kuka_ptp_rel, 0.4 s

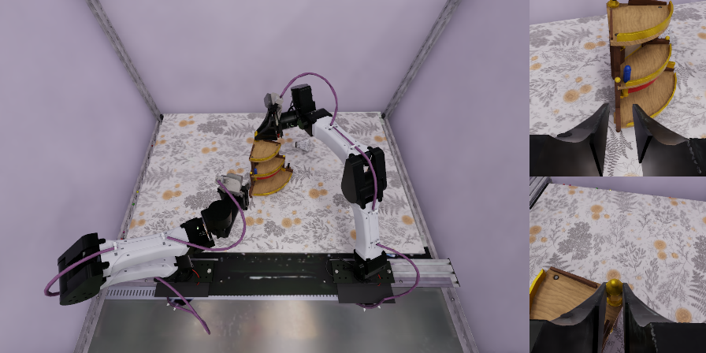R joints 23 127 113 -19 -72 -32, 429 52 230, -14 98 -17, 99 14 2, 16. L joints -62 58 22 28 -46 -6, 247 97 188, 96 -27 -9, -27 -96 2, 25. Camera -121 10 858, 51 2 -86, 1 -100 -2

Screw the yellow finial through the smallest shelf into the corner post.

R: GRIP(0.0)
L: PTP_REL {A1 2.56, A2 9.72, A3 -4.59, A4 12.34, A5 2.80, A6 -2.44}
L: GRIP(23.5)
